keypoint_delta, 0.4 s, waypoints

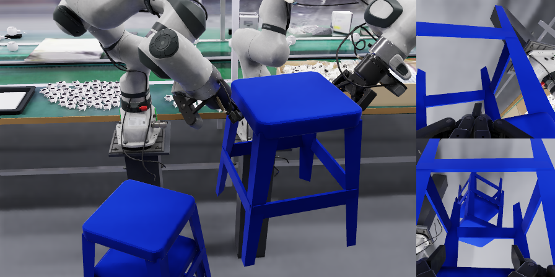R 359 554 1015, -60 79 -12, 20 0 -98, 89. L 85 548 963, 50 75 43, -39 -25 89, 0. Camera 891, 0 54 84, 100 0 0

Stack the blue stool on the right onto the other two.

R453414483491491507483488496 L481409500521487497520487497
